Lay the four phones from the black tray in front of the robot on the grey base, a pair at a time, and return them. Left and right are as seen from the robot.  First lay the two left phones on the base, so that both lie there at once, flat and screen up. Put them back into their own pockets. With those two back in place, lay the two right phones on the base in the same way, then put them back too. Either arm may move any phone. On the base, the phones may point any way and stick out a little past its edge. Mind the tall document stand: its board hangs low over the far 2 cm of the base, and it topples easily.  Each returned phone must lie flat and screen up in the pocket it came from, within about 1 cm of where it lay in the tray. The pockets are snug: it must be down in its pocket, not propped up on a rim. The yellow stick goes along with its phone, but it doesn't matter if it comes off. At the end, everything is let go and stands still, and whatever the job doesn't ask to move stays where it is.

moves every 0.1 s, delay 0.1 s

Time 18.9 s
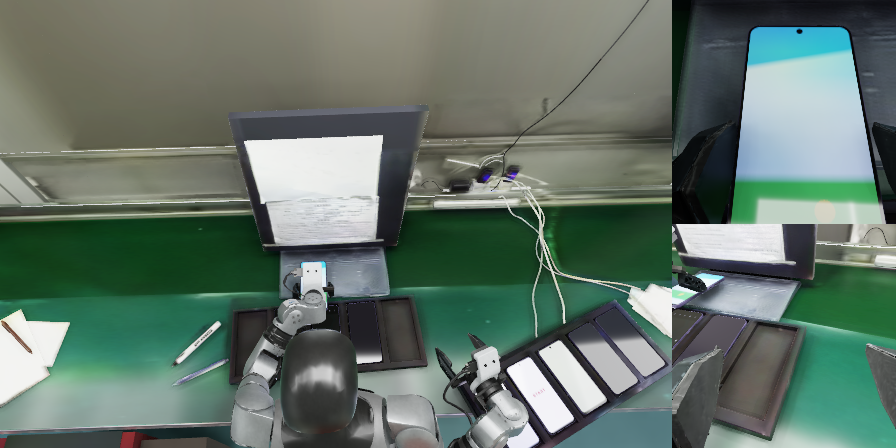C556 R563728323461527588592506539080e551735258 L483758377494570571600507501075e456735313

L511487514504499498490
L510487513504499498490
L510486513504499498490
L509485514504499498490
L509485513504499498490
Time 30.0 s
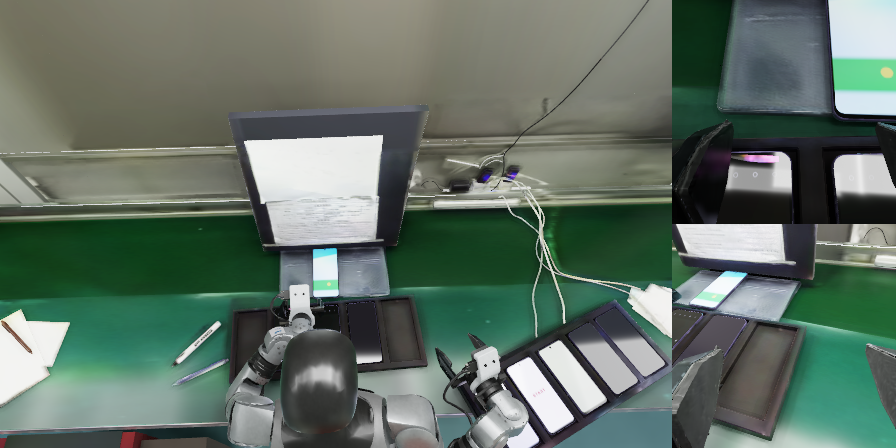C556 R563728323461527588592506539080e551735258 L475757364494562578600505504079e446741299

L491502484e497505484
L492502485e499506484
L492504485
L491504487499499500500
L491504487
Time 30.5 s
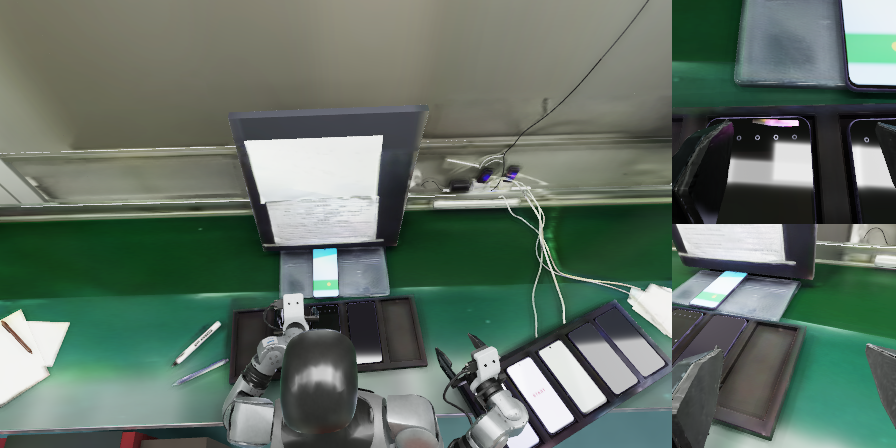C556 R563728323461527588592506539080e551735258 L472757358494563577600504504079e444742294

L492504488
L493505488
L494505488
L494504490
L494503491499499499500
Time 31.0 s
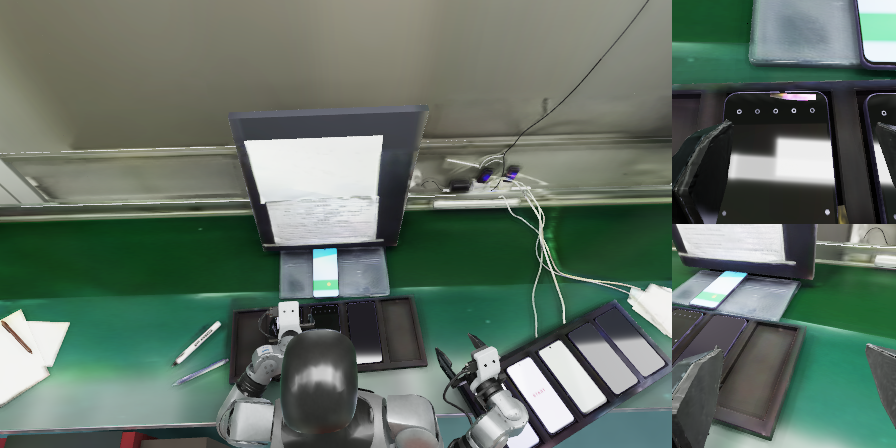C556 R563728323461527588592506539080e551735258 L469758353494564577600505504079e442742289

L495503492
L495504492
L496505492
L497504493e503503491
L497504494e504503491
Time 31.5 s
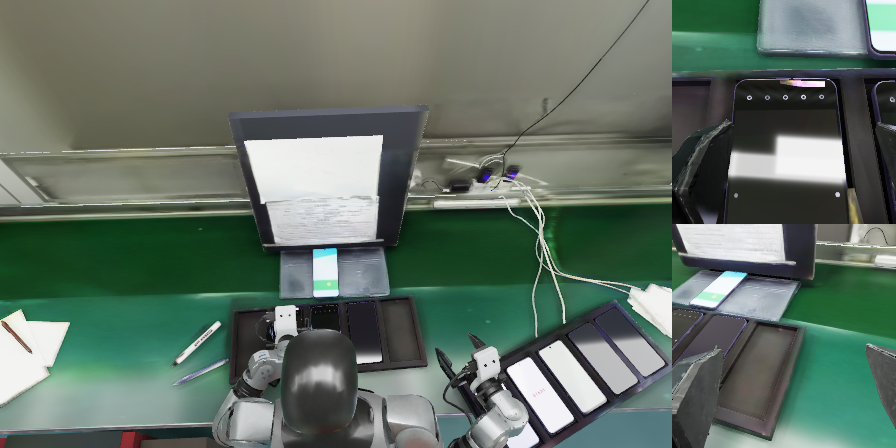C556 R563728323461527588592506539080e551735258 L468758351494564577600504504079e440742286

L496505494
L496506494
L497507494
L496507494
L497506494
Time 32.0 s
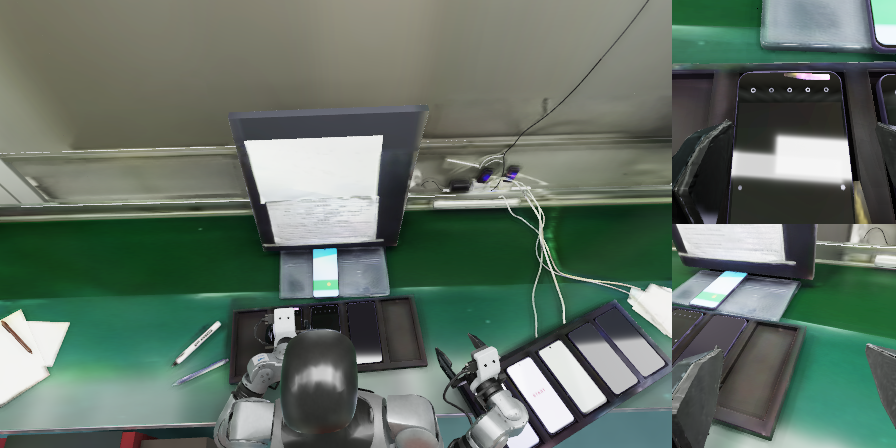C556 R563728323461527588592506539080e551735258 L467759350494564577600504505079e441743283

L498506494
L498506494
L498507493498500500500
L498507493
L498507493
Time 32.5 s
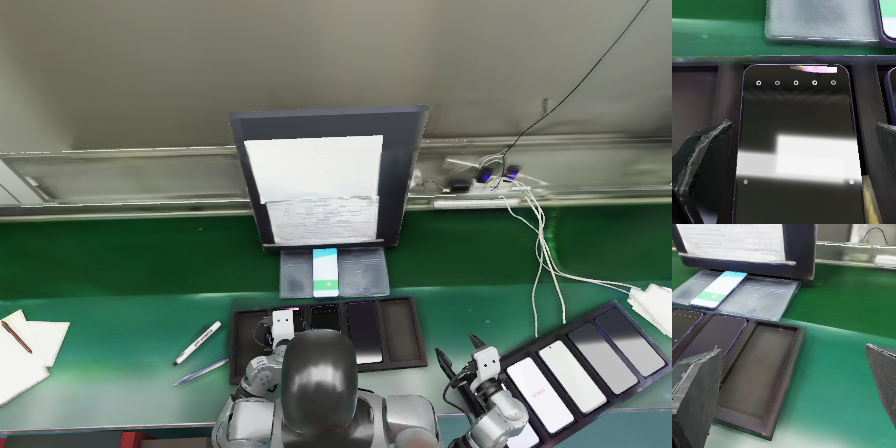C556 R563728323461527588592506539080e551735258 L466760349494564577600504505079e440743282

L498507494
L499505495
L499504495
L499505495
L499505495
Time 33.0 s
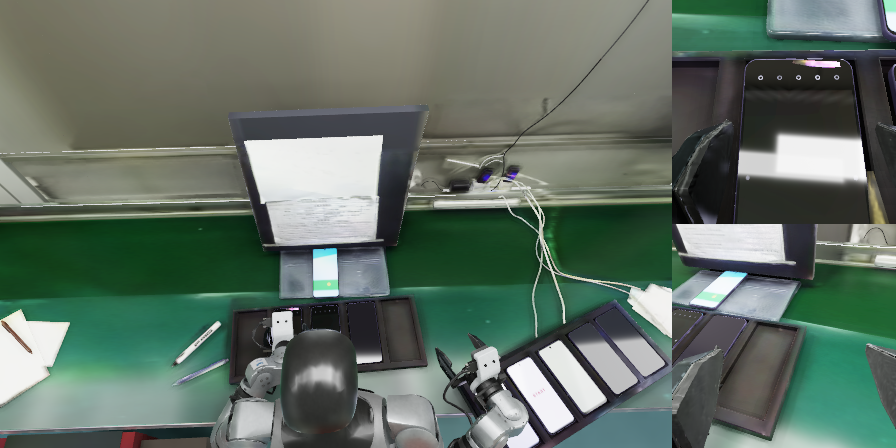C556 R563728323461527588592506539080e551735258 L466761348494564577600504505079e440743281

L499505495
L500503497
L500501498
hold
hold
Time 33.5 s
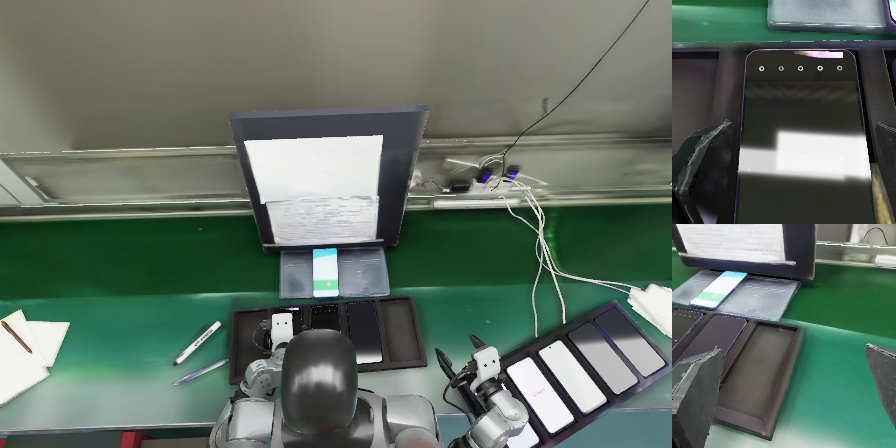C556 R563728323461527588592506539080e551735258 L465762347494565576600504505079e440743280

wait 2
L500501500
L500502500
L500503500
L500504500
L499504500
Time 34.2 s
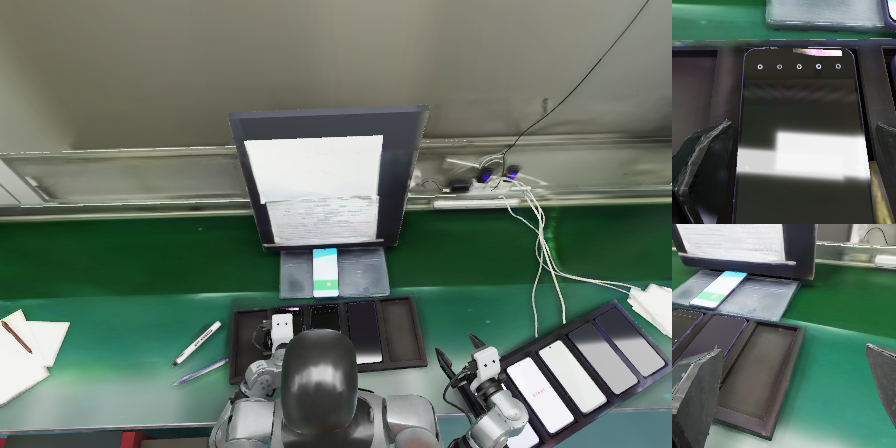C556 R563728323461527588592506539080e551735258 L466762347494565576600503505079e440742279

L499504500
L499505500
L500504500
L500503500
hold
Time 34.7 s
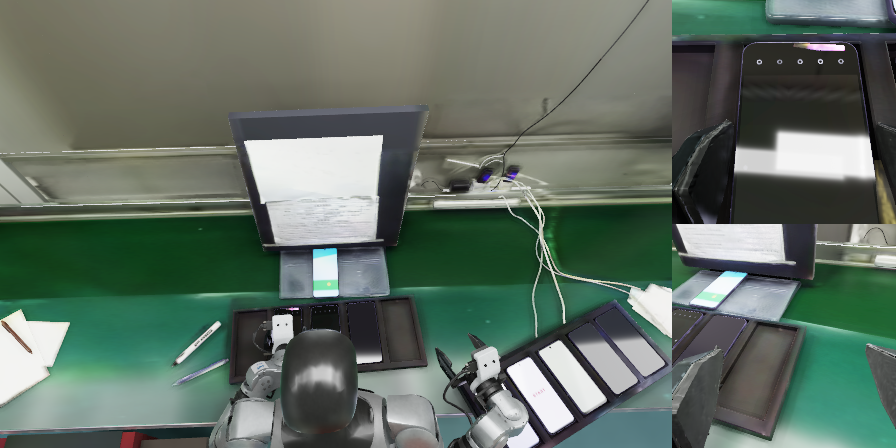C556 R563728323461527588592506539080e551735258 L466764347494565576600504505079e440742279

hold
hold
L500501500499499500460
L500501500499499500460
L500501499499500500460
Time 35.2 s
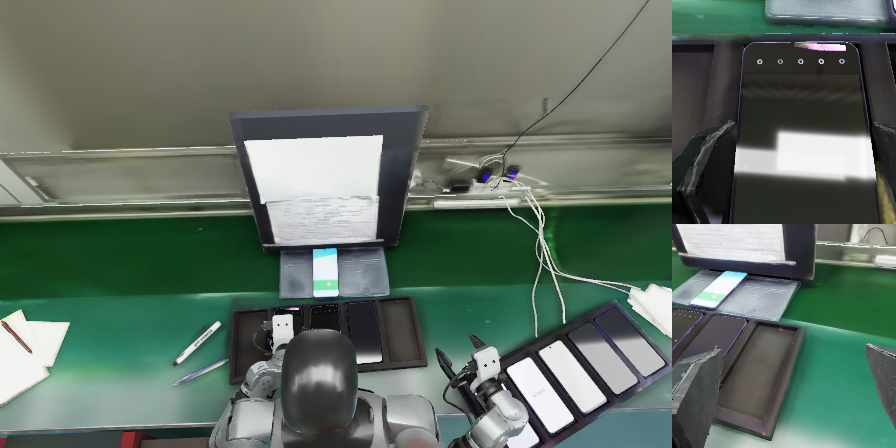C556 R563728323461527588592506539080e551735258 L466764347494565576600503505075e440743279

L499501499499500500460
L499500500500500500460
L499499500
L499498501
L499495502501500501490
L499492503503500501490
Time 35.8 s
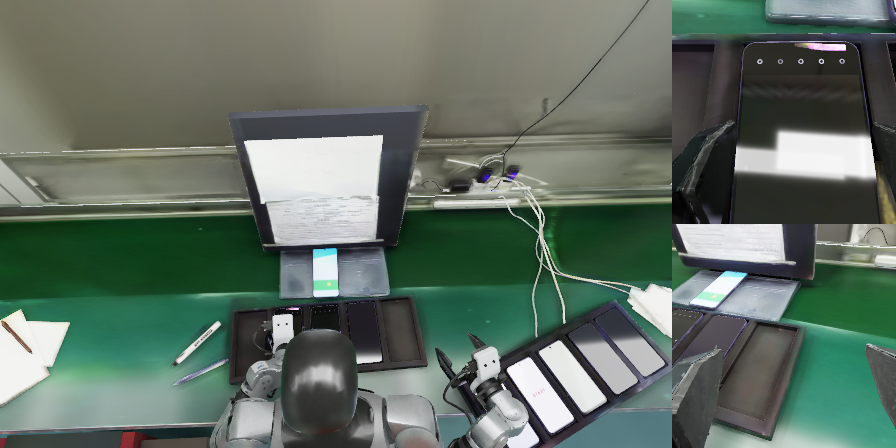C556 R563728323461527588592506539080e551735258 L466764347494565575600504505075e440743279

L499488504504500500490
L500484506506500500490
L500482508506499500490
L499480509507499500490
L500482511505500499490
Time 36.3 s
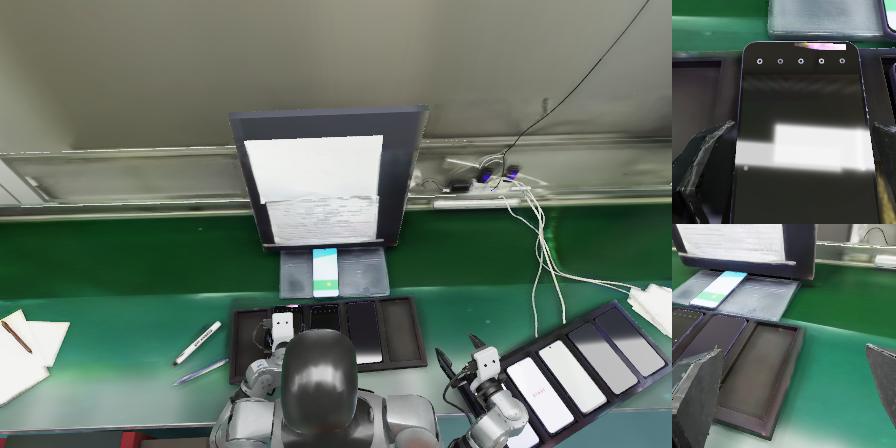C556 R563728323461527588592506539080e551735258 L465760348493562578600505505075e440743281

L501483513503500498490
L501485516
L500491511
L500494511499500499490
L500495514
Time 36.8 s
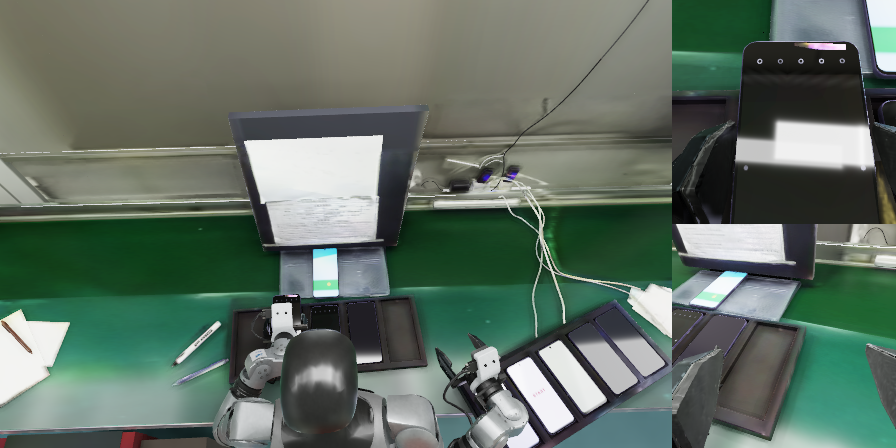C556 R563728323461527588592506539080e551735258 L465756353493561579600505505075e440742287

L501494518499500499490
L501496518
L501496518498500499490
L500496518
L501496513
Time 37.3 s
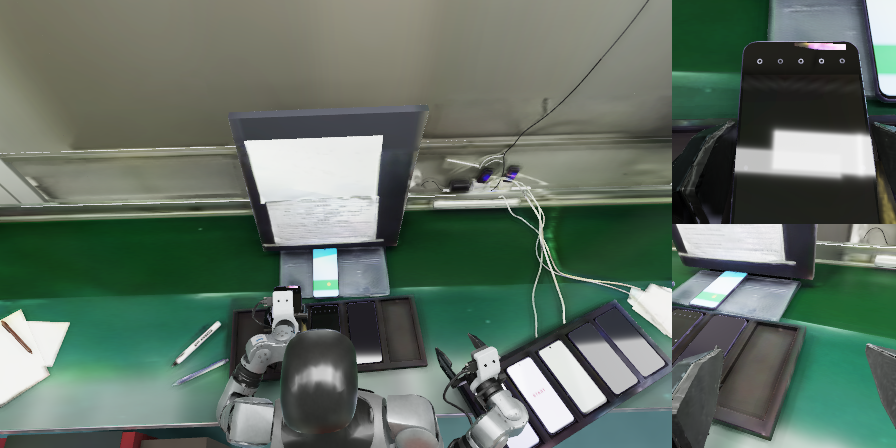C556 R563728323461527588592506539080e551735258 L465755360493563577600506504075e441741294

L501496513499500498490
L502495516
L502494519499500498490
L501495519498500498490
L502495519
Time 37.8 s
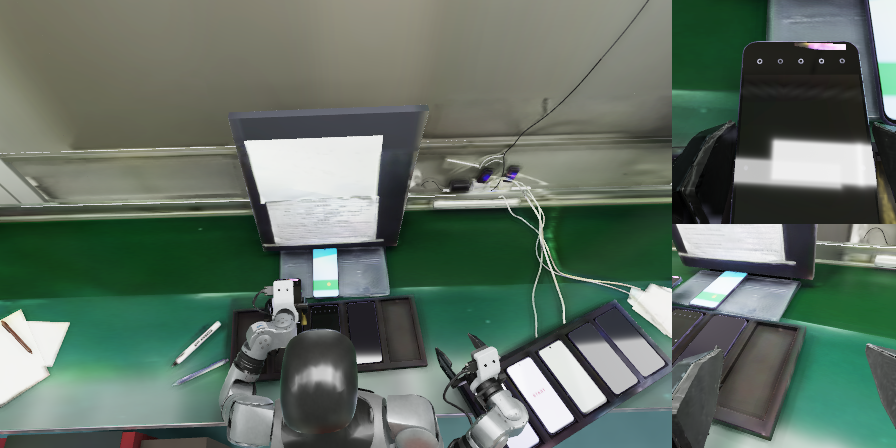C556 R563728323461527588592506539080e551735258 L465755366494566575600506503075e442739300

L501495519498500498490
L501495517
L502495517499500498490
L502495518499500498490
L502494520498500499490
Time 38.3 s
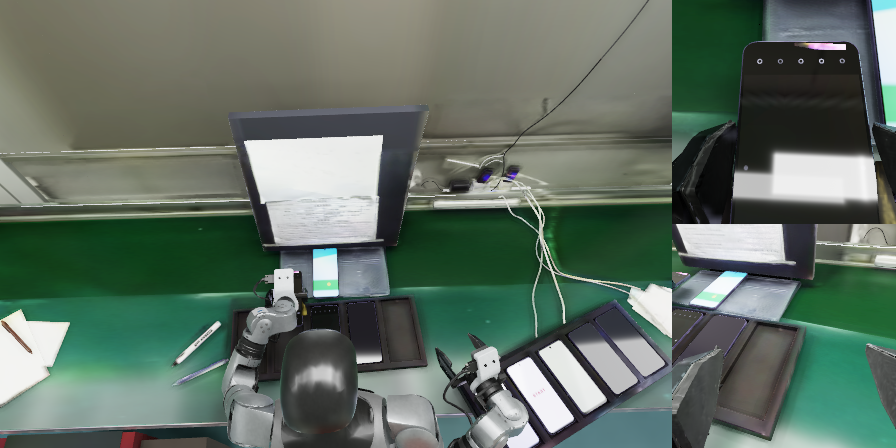C556 R563728323461527588592506539080e551735258 L465755372495570571600505502075e444736306

L502495520498501499490
L502495519498501499490
L501495518
L500494515500499500490
L501494515500500500490
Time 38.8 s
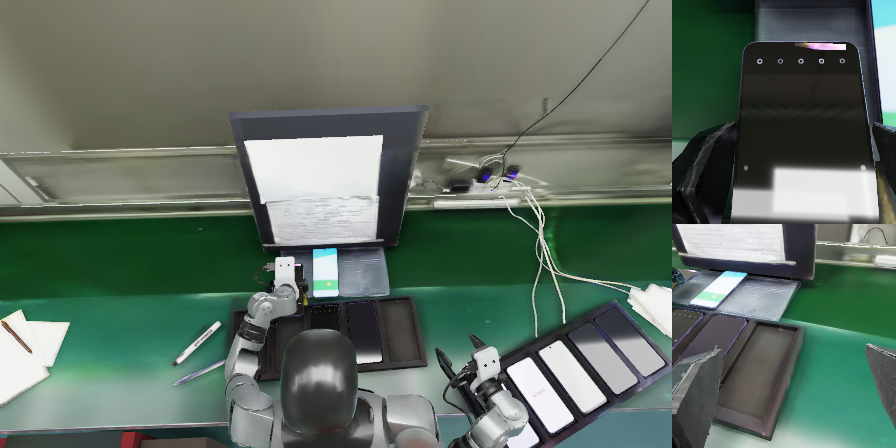C556 R563728323461527588592506539080e551735258 L466756379496574567600504501075e445731313

L501493515
L501494515501500499490
L501494515
L501492515502500499490
L502491514502500499490
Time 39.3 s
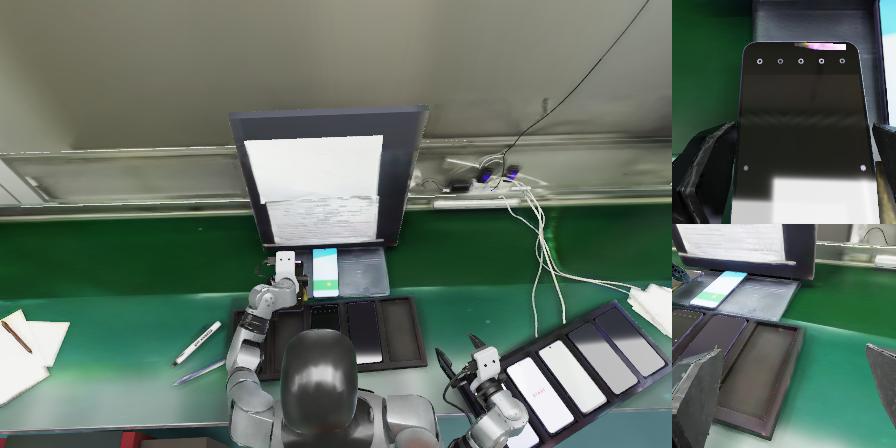C556 R563728323461527588592506539080e551735258 L466758382497577564600504500075e446728316

L502491513
L501491513502499500490
L502490513
L502490512
L502490511503500499490
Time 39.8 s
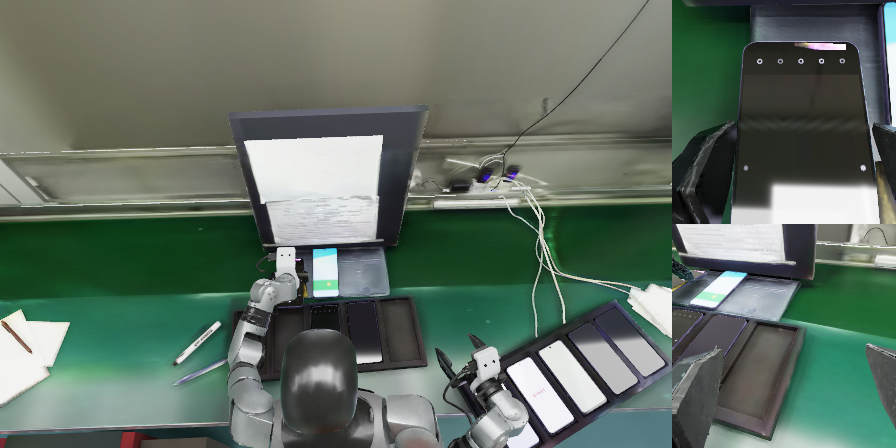C556 R563728323461527588592506539080e551735258 L466759385496579562600505500075e448726319

L503489512503500499490
L503489512503500499490
L502489511504500499490
L502490511504500499490
L503489512504500499490
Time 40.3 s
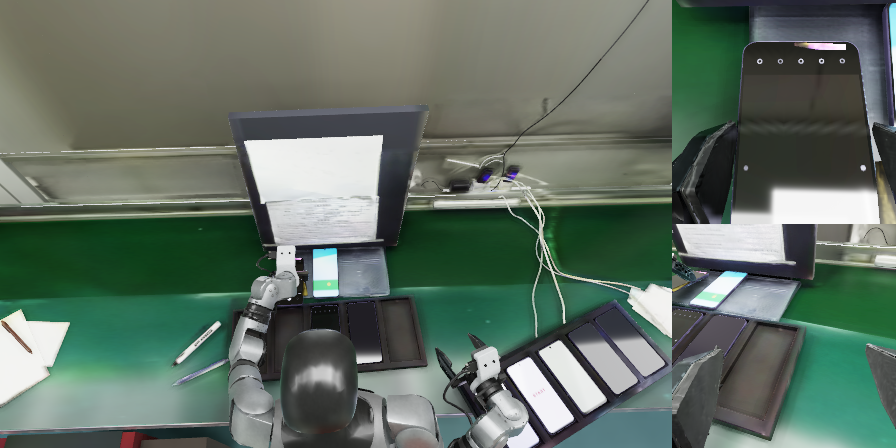C556 R563728323461527588592506539080e551735258 L466760386497580560600504499075e448724320

L502489513504500500490
L503489512504500499490
L502489512504500499490
L502489512504500499490
L503488511504500500490
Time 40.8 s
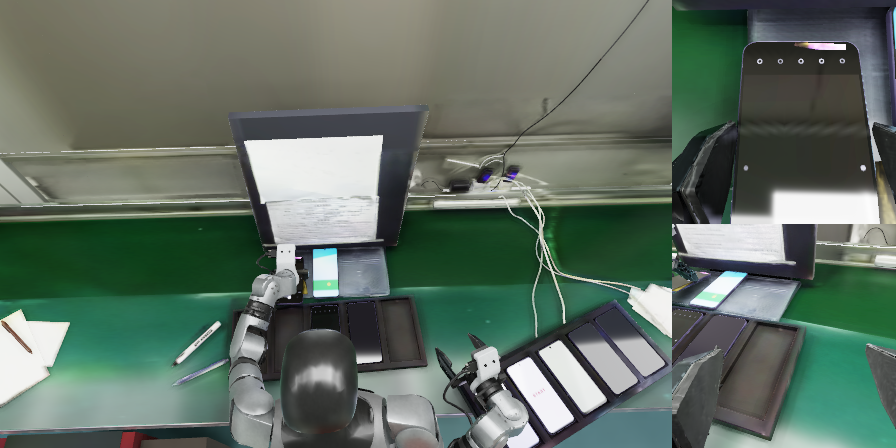C556 R563728323461527588592506539080e551735258 L465761388497580560600504499075e449723321

L503487510504500500490
L503487509504500499490
L503486509504500499490
L503486509505500499490
L503486509505500500490
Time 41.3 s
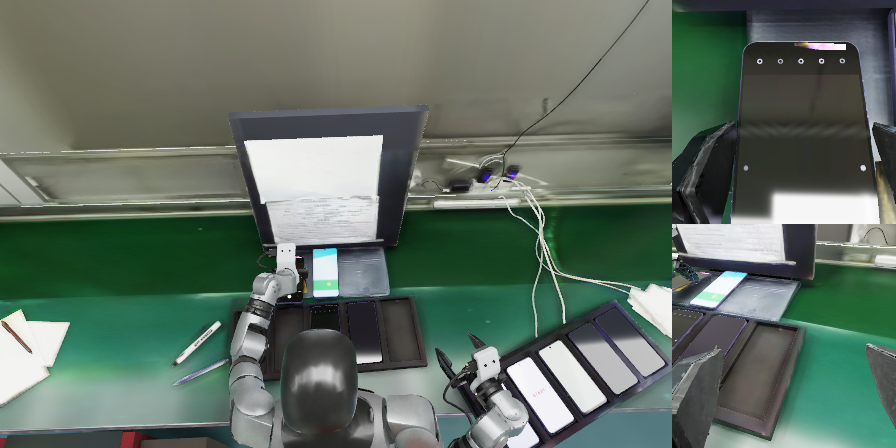C556 R563728323461527588592506539080e551735258 L466761389497580559600504499075e450722322

L502489507504500500490
L501492505
L501496502
L501498501
hold
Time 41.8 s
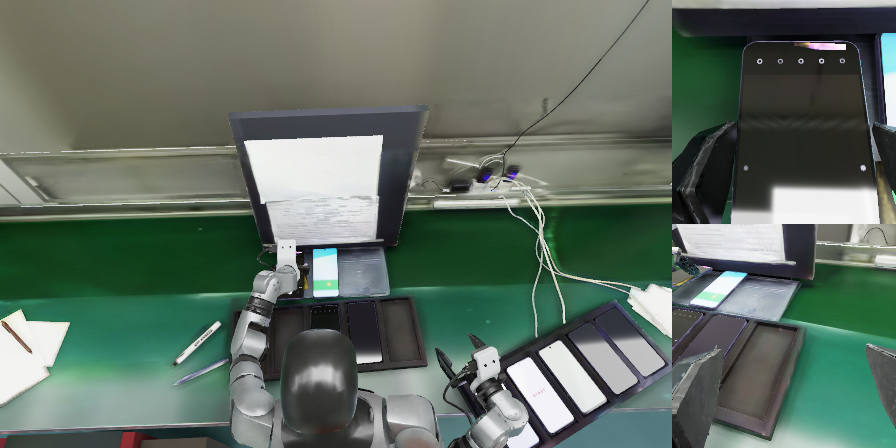C556 R563728323461527588592506539080e551735258 L466758390497578562600504499075e450721322

hold
hold
L500504501
L499508502499500500490
L499511502
L499509500
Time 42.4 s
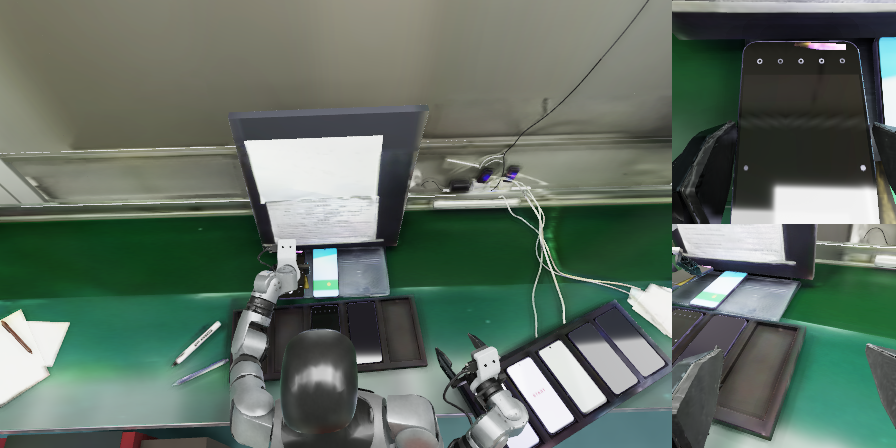C556 R563728323461527588592506539080e551735258 L466759391498578563600503500075e450721322

L499508500498500500490
L499508501
L499510501
L499509502498500501490
L499506501
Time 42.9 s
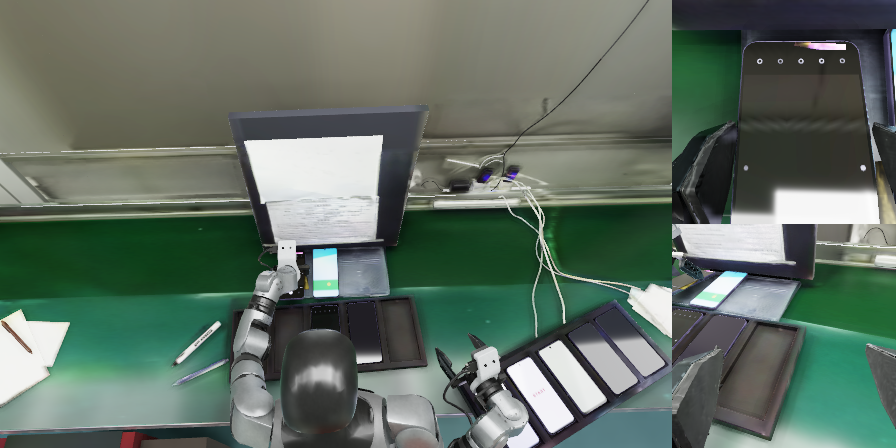C556 R563728323461527588592506539080e551735258 L466762392498579561600503500075e451721323

L499504502
L499504502
L499504503
L498504503
L498504503
